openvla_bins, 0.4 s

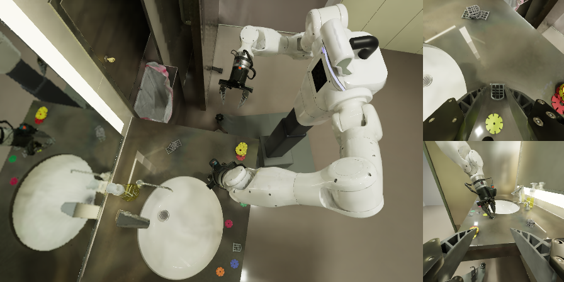R 82 -154 1027, -26 96 -4, -96 -26 9, 58. L 18 133 1056, -28 -3 96, 74 -65 19, 39. Camera 1071, 0 -31 -95

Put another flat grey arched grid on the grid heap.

128 128 128 128 128 128 173 131 130 129 128 129 129 114
